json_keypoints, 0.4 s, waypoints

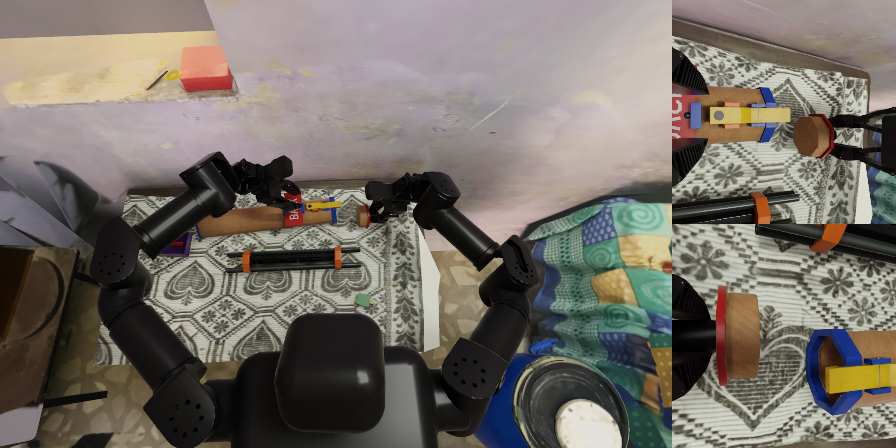R 512 -152 50, -3 43 -90, 100 6 0, 26. L 532 93 158, 4 -57 -82, -100 -7 0, 37. Camera 72 -13 1153, 35 -1 -94, -4 -100 -1
{"right": {"points": [515.5, -203.4, 158.3, 489.5, -153.8, 49.7, 535.2, -151.0, 49.7]}, "left": {"points": [526.8, 162.0, 256.5, 502.9, 91.5, 158.1, 560.1, 95.3, 158.2]}}

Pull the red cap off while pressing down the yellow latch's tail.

{"right": {"points": [427.1, -273.2, 142.7, 409.8, -200.8, 47.4, 438.5, -199.3, 47.7]}, "left": {"points": [518.6, 262.1, 220.2, 468.3, 175.3, 133.0, 582.1, 184.3, 133.1]}}
